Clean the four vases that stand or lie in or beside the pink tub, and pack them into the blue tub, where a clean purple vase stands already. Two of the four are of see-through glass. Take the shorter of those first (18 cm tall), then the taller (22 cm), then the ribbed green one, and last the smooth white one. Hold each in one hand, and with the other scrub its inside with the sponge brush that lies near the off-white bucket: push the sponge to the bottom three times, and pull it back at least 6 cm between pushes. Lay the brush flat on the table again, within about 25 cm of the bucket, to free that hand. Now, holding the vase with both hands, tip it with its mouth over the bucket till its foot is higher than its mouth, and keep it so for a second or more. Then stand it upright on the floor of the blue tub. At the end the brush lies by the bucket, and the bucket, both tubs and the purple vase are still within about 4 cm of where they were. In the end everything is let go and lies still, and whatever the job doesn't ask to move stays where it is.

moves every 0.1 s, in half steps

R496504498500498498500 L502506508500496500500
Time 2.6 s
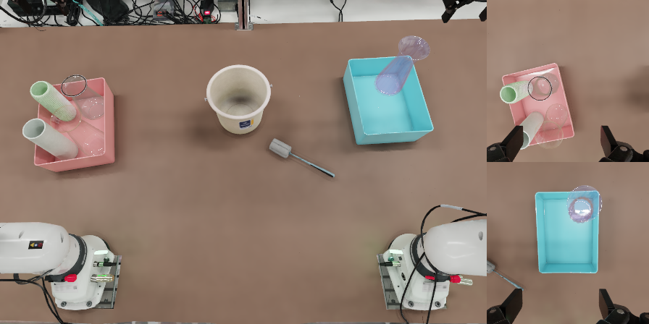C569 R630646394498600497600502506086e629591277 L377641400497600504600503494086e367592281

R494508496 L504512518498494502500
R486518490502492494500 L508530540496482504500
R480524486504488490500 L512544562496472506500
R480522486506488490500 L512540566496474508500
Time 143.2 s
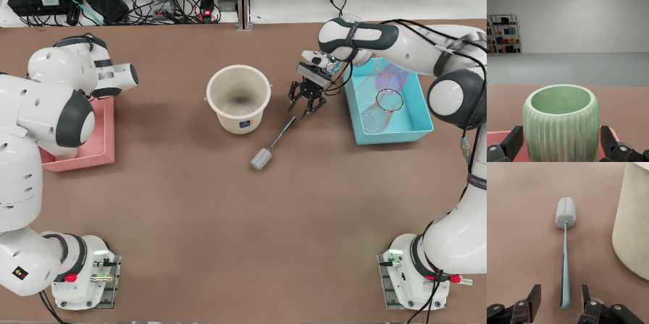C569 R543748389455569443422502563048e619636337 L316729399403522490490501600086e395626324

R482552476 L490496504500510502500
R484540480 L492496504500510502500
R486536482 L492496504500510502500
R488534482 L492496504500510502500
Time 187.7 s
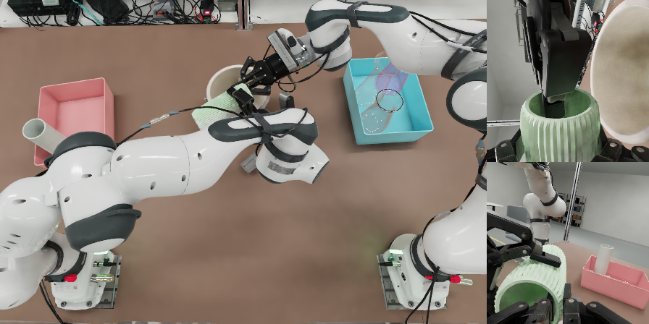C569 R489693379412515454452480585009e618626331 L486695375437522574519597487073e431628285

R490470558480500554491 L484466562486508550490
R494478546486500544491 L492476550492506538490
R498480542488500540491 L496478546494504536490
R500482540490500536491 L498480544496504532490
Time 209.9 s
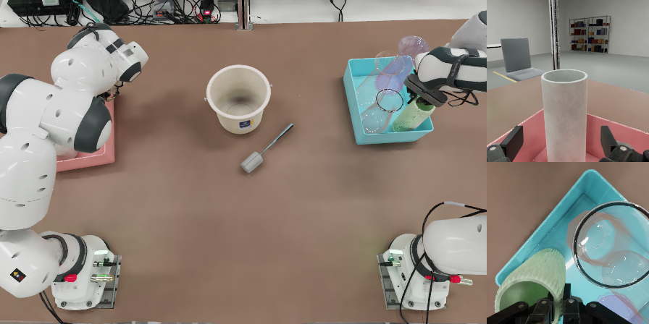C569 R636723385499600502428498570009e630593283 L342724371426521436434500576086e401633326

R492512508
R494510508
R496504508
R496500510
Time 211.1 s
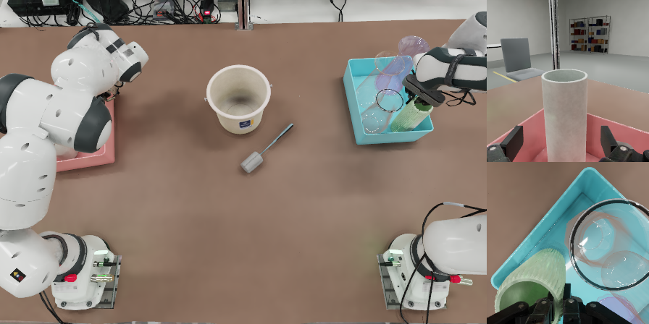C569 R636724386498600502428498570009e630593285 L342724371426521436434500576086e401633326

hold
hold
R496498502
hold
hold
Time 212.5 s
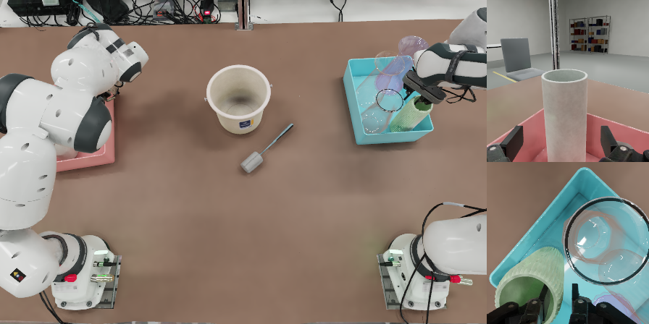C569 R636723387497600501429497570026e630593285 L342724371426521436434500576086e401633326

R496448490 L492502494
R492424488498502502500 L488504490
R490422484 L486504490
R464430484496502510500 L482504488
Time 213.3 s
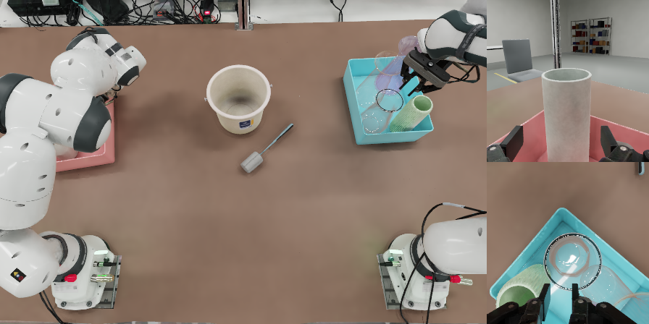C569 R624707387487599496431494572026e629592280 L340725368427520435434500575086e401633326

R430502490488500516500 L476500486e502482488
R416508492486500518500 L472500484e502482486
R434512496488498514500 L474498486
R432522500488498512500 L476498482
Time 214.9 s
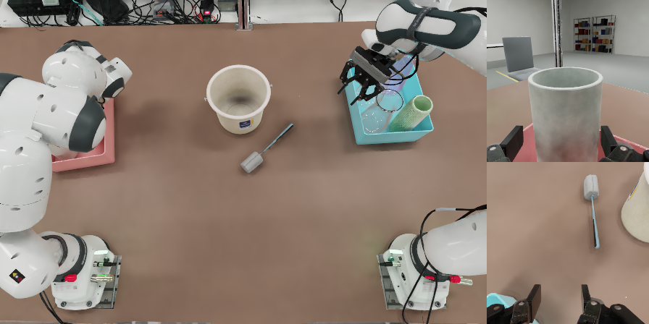C569 R578716385460588473431491572048e623598299 L329730358428521434432500574086e400629324

R432548500482504508500 L478492494500508500500
R422552498480504510500 L478490494500506500500
R438544498484504506500 L480488496500508500500
R438550500482504506500 L482486498500508500500
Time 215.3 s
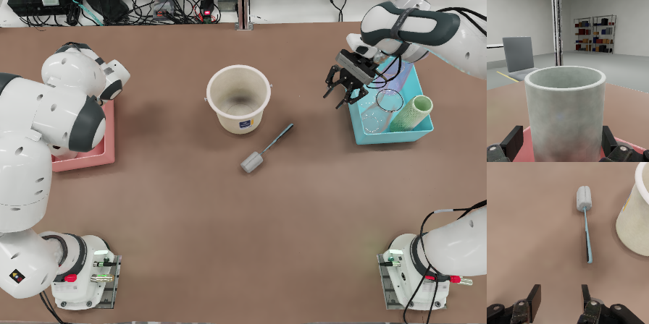C569 R567721385456583467432492572048e621603306 L327730356428521434432500573086e400628324

R434552498480504508500 L482486500500508500500
R424556496478504510500 L482486500502508500500e512488484
R442550498482504508500 L484486502502508500500e514490484
R440556498482502508500 L486486502500508500500
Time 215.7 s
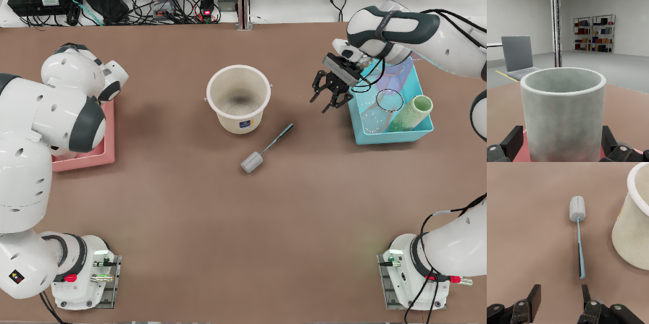C569 R557727384451578461432494573048e619608314 L326730355428521434433499574086e400628323

R438558498480502508500 L492488502500506500500
R428562496478502510500 L494490504498506498500
R444552498480504508500 L492490504
R446562494482504506500 L492490504
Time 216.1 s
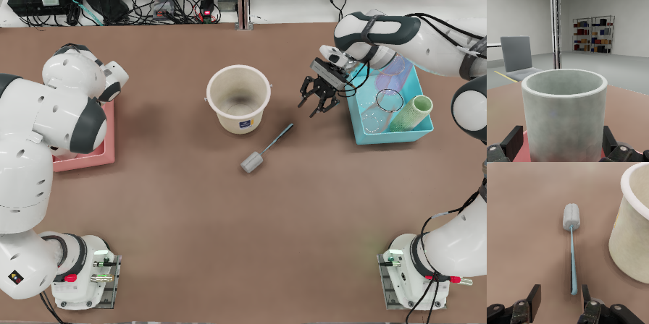C569 R549733383448573455431495572048e617614321 L326730355427521434433499574086e401628323

R448568492484504506500 L492490504
R444576488484504506500 L492490506
R454562490486504504500 L492492506
R464568490490504500500 L494492504
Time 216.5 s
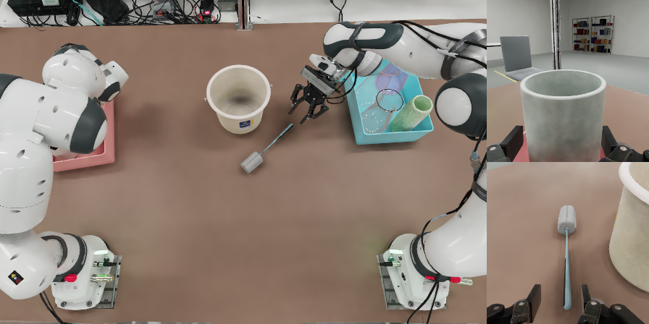C569 R541743381445567450431498572048e615622327 L326730355427521435433499574086e401628323

R472566490494504498500 L494492504
R478564488 L494492504
R480558488 L494492504
R484552490 L494492504e514500490
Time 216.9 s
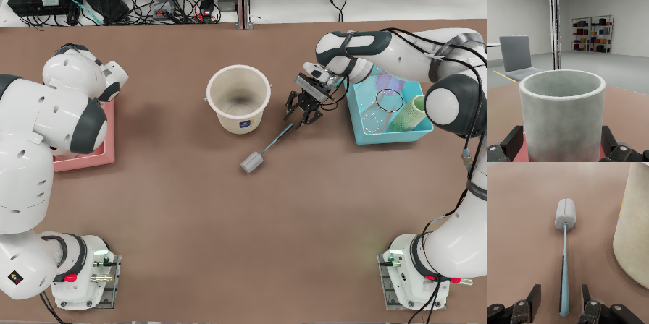C569 R537750379446567449431500572048e613627330 L325730355427521435433500575086e401628322

R488540494 L496492504e514500492
R490534496 L498494502
R492530496
R492530494
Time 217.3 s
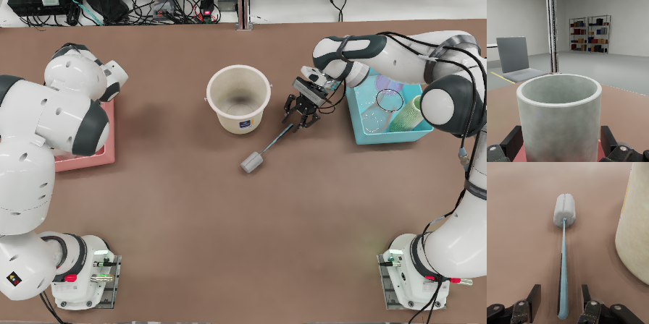C569 R536754379446567449431500573048e612629331 L325728356426521436435500576086e403628321

R492530494
R490532494
R490532494
R492528494
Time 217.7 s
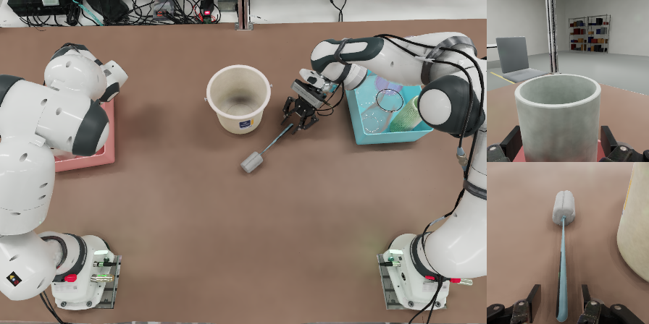C569 R536756378446567449431501573048e611630332 L325728356426521436435501576086e403627321

R494522496
R496518498
R496514500
R498514500
R498514498
R498514498
R498514498
R498514498
R498514498
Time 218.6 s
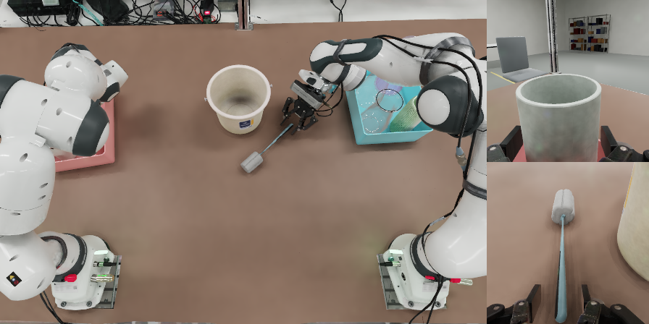C569 R535757378446567449432501573048e611631332 L325728356426521436435501576086e403627321

R498514498
R498514496
R500510496
R502504496
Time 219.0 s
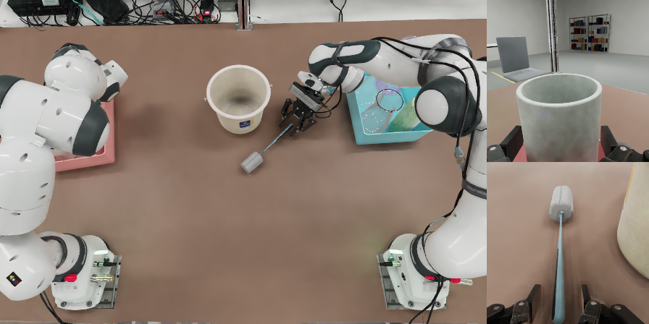C569 R534759378446567449432500573048e611632333 L325729356426521436435501576086e403627321

R504498498
R504496498
R504496500
R504496500
R506496500
R506496500
R504496498
R504496498
R504496498
R504496498500500502460 L500500502500500500460
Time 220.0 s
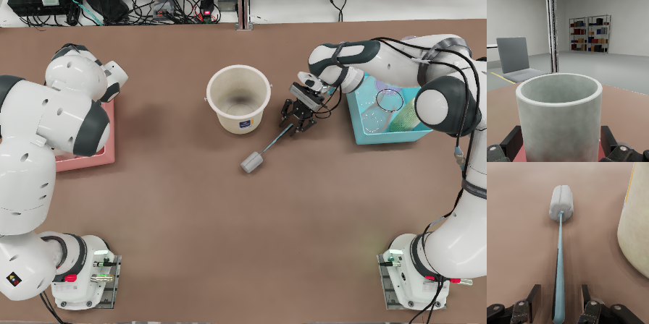C569 R534759378446567449432500573048e611632333 L325729356426521436435501576086e403628321

R504496498500500502460 L500500502500500500460
R506496498500500502460 L500500502500500500460
R506496498500500502468 L500500502500500500460
R504498496500500500483 L500500502500500500460
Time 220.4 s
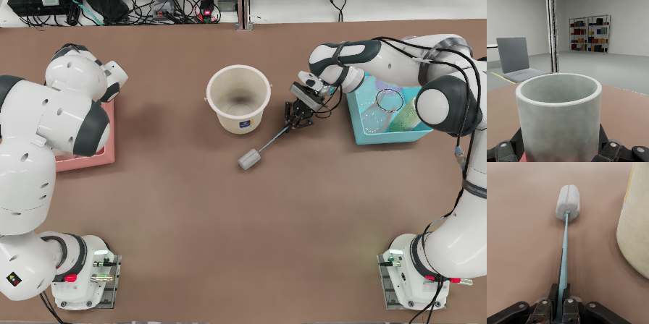C569 R534759378445567450432500573005e611632333 L325729356426521436435501576074e403628321

R504498496500500500492 L500500502500500500460
R504498496
R504498496
R504498496
R504498496
R504498496
R504498496
R504498496
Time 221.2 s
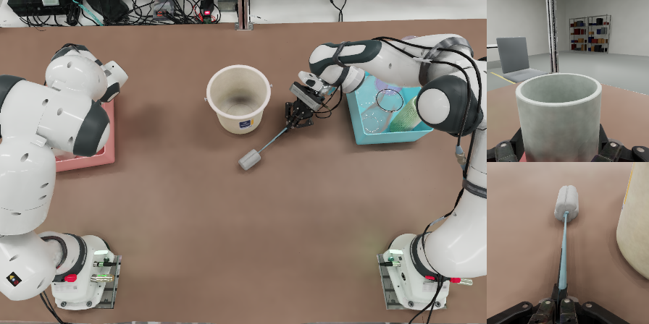C569 R534759378445567450432500574002e612632333 L325729356426521436435501576074e403628321

R504494496 L508486506
R504492498 L514470508
R504478498 L524444514
R504466498 L534418514
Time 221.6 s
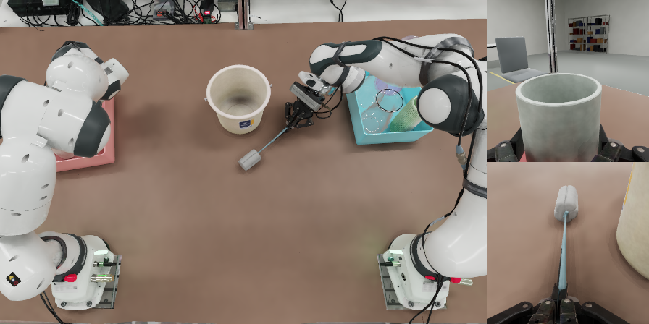C569 R534759378445566450432499574002e612632333 L326726358426521437435500576074e403627321

R504462498 L534418510
R506442498500500496498 L546396512
R506426496498500492499 L554378512500500498490
R508406498494502486498 L576376506492512500490
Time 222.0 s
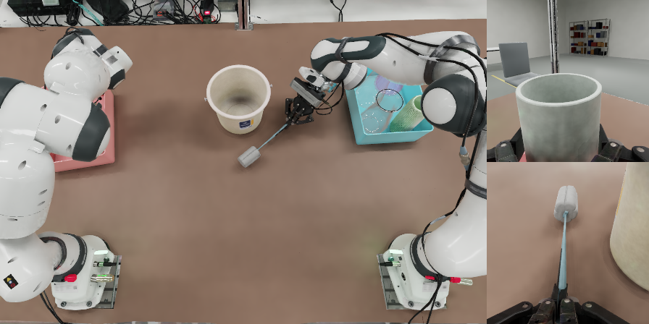C569 R534753379444567451433498574001e612628331 L333714361426519436435500576074e405624317

R508394498494502480499 L592382500484526504490
R510394498494502474498 L596404490476536506490
R512400498494500468499 L594424482474542510490
R512424496496498472499 L566446480478536510490
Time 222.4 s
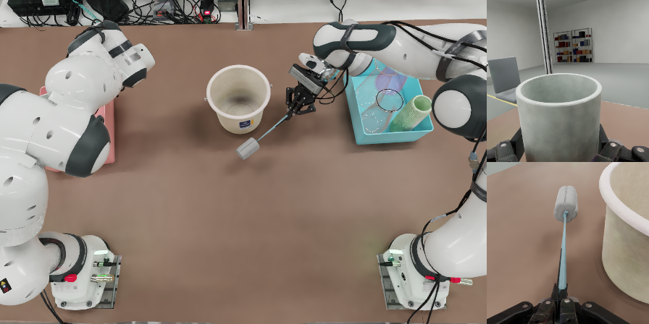C569 R533738380448570450435505576001e613622326 L350703362417513446446507584074e409620309

R510432498496498472499 L556456476478534510490
R510436502496500470499 L554458474478534508490
R512442504496500472499 L548458476480532506490
R510438508498500472498 L558458474482532506490
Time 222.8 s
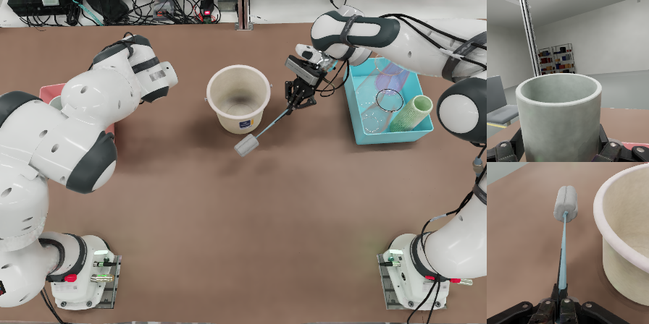C569 R533729380454573449436512576001e612618323 L361701359410504457458514590074e414620303

R510434508498502472499 L564460474482534504490
R510434508498502472499 L566460474482534504490
R510430506498502472499 L570464474482534506490
R510430506500502470499 L572466474482534506490
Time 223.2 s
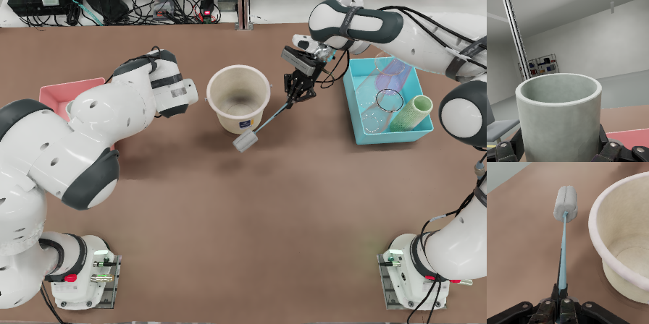C569 R532720381459576449439519577001e611616320 L373700356405499469470522593074e418619297

R508430506500502470499 L572468476482534506490
R508430504500502472499 L572472478482534506490
R506430504500502472499 L574472478484534508490
R508430504500502472499 L576474480484534508490
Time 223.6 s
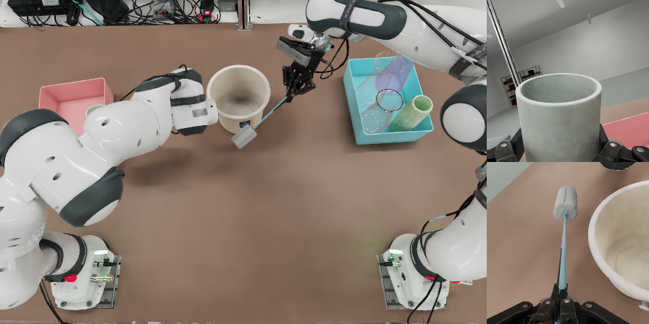C569 R531710381465579449441524577001e610614318 L387701351402496483483531594074e421619292

R506432504502504472499 L578478482484534508490
R504432504502504472499 L580480484484532508490
R504432502502504470499 L584482488486532510490
R504430500502504470499 L588486490486532510490
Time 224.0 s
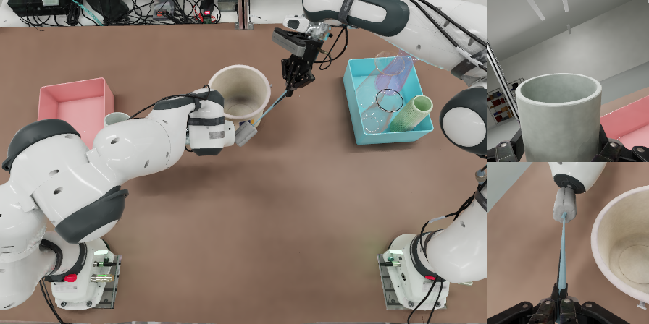C569 R530702381472581449445530578002e608613316 L398703346400494497495539592074e424620286

R496428500502506472499 L592490492488532510490e518514482
R486424502504510476498 L600496494488534512490e524520482
R484442504504510480498 L578492502492526510490
R486444500504508480498 L580494502492526512490
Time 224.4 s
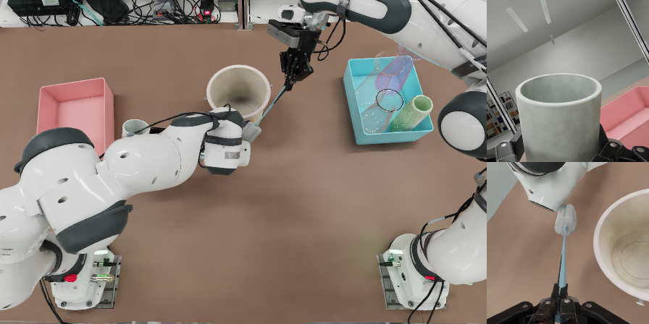C569 R528693380477583450449534579002e606612315 L410705343401492510505546588074e427622283

R492444494504508478498 L582496500492526512490
R494438492504508474498 L588498498490528512490
R494434490506508472498 L596502492488532514490
R492432488506508470498 L602504490488534514490
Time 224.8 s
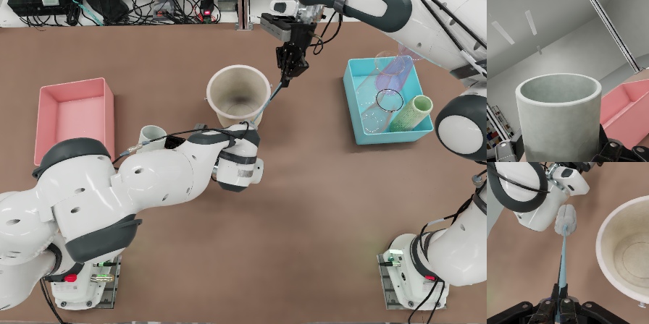C569 R525686378480585450454536581002e605612314 L420709340402491519512553584074e431626280

R492436488506508470498 L600504490488534514490
R490438486508510470498 L600506490488534514490
R486442484508510470498 L600506492486534514490
R486450484510510470498 L592504494488532514490
